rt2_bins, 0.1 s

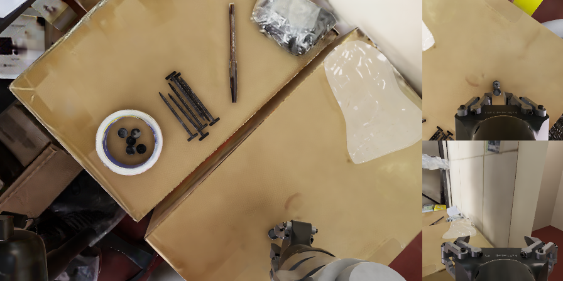R 420 -342 180, 93 26 -28, 27 -96 1, 102. L 431 9 71, 0 -1 -100, -99 17 0, 22. Camera 593 151 720, -3 -7 -100, 2 -100 7

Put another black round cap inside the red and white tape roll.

0 128 128 128 128 128 128 0 128 129 126 130 128 128 199
